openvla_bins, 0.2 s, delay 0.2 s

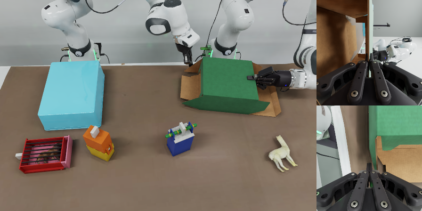R 164 -206 1185, 33 59 74, -12 80 -58, 1. L 407 -121 1045, -100 -2 9, -6 -59 -80, 5. Camera 889, 2 -59 -81

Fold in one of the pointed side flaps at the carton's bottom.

136 136 123 128 128 128 1 128 128 128 128 128 128 1
